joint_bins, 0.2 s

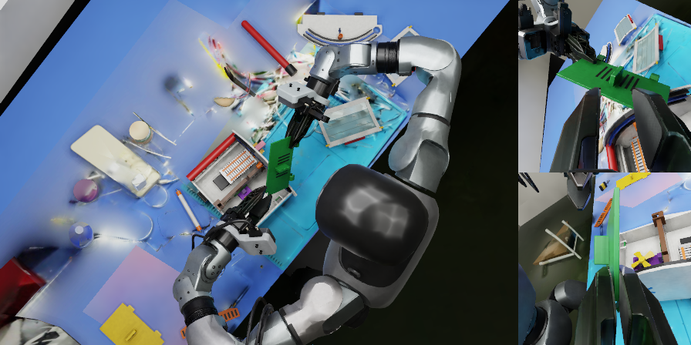R joints -46 -81 43 -10 78 19 64, 212 -85 180, -8 94 -32, 86 -10 -51, 3. L joints -81 79 -93 -3 -19 -62 -18, 197 31 195, -12 -96 -24, -56 27 -78, 22. Camera 130 154 1206, 10 -15 -98, -84 -55 0

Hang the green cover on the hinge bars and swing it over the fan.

128 128 128 128 128 128 128 0 115 125 128 119 126 144 114 68
